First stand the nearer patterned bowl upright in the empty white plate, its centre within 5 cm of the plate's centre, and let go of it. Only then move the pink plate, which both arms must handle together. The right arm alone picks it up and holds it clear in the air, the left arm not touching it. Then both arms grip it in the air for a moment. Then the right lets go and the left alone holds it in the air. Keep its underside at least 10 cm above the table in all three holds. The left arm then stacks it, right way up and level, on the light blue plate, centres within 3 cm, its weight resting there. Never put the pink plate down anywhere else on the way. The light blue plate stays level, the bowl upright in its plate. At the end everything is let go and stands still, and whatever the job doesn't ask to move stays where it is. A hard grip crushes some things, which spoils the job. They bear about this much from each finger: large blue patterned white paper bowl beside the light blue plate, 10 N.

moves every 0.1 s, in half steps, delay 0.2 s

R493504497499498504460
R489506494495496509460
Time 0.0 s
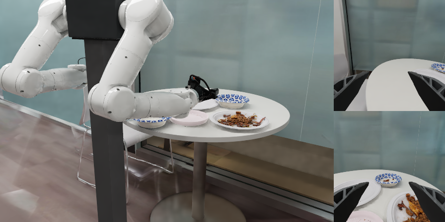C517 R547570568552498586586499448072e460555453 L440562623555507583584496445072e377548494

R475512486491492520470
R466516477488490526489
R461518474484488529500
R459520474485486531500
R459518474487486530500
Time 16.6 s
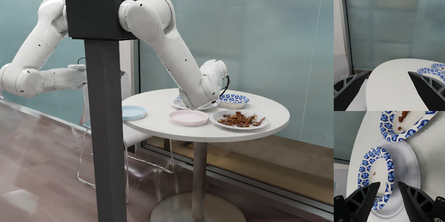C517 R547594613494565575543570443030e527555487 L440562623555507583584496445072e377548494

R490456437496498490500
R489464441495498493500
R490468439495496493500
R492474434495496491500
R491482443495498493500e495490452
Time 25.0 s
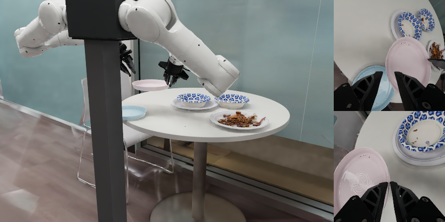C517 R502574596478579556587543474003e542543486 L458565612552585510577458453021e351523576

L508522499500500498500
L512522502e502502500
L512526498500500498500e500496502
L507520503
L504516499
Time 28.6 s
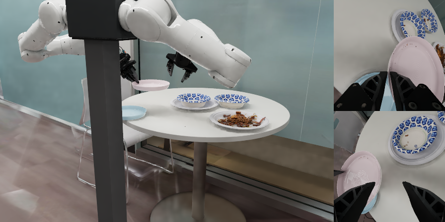C517 R510564588477580556587543475049e549533478 L464576613555582512576456452003e353527575

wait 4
L487502494
L474502490500496502497
L453508483501494504497
L439514473499494504497
L442516477499494506497
L446522476499494506497
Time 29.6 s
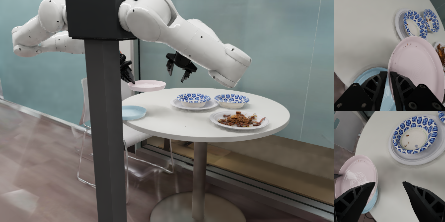C517 R510564588477579556587543475049e549533478 L457577611555583513578456455003e347520572

L441532475499494504497
L438540469497494507497
L455524483498492502497e550302561
L468524489498496502497e567266605
L483532482500502502497e578284621
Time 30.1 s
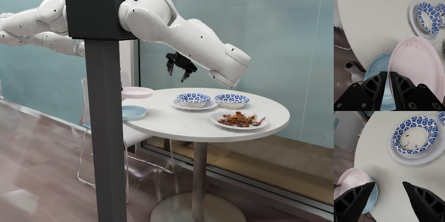C517 R510564588477579556587543475049e549533478 L442584605550585516582459461003e339508565

L487544472e580322613
L484542474e576350599
L480528487498498502497e573364592
L487520496e571374590
L491520497e569380592
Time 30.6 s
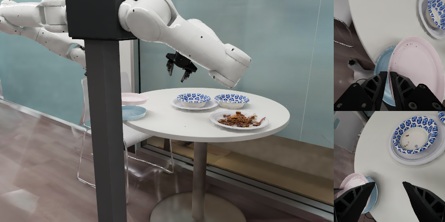C517 R510564588477579556587543475049e549533478 L436591602549586516583460462003e338497567

L491518497e569384592
L493516497e565390591
L493516497e565394589
L493516497e562400587
L493514497e560402584
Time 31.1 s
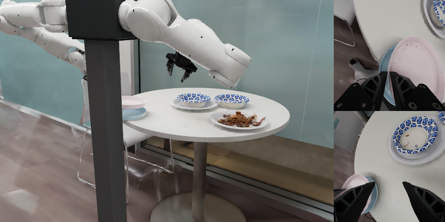C517 R510564588477579556587543475049e549533478 L434595602549586517584460463003e338497567

L496508499e560402584
L498502498e559402582
Le559402582
Le559402582
L500506498
L500512498
L500518500
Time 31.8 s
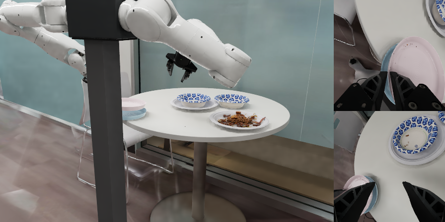C517 R510564588477579556587543475049e549533478 L434597601549586517584460463003e339497567

L498524500498502500497
L498520498
L496514501
L500508500500500500521
L500504500500500502521
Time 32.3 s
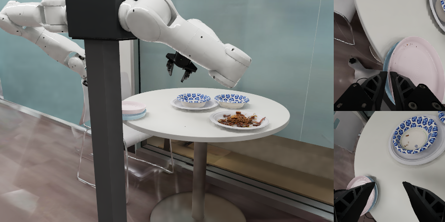C517 R510564588477579556587543475049e549533478 L434602601549586516583459463003e340497570

L498502498500500502514
L500500498
hold
hold
hold
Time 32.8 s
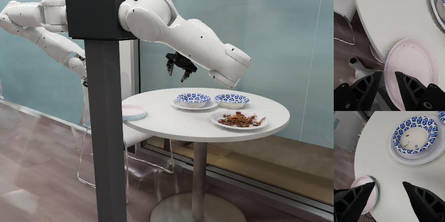C517 R510564588477579556587543475049e549533478 L434602601548586516584460463023e340497570

L496486499500500500527
L490474498500500500527
L486444498500500498514e459540403
L479424495e456558371
L491424495e473552391
L492436501
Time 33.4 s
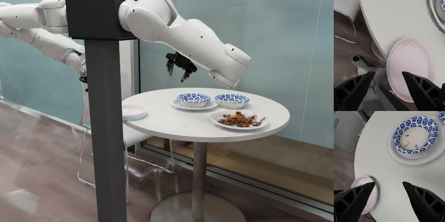C517 R510564588477579556587543475049e549533478 L429595599547587514584461463049e335500560

L494464503
L499488504
hold
hold
hold
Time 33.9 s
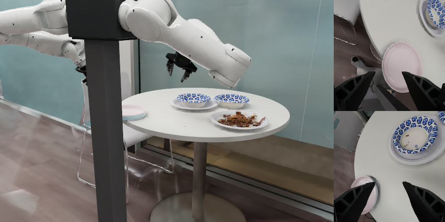C517 R510564588477579556587543475049e549533478 L428585599549586515583459463049e332506545

hold
hold
hold
hold
hold
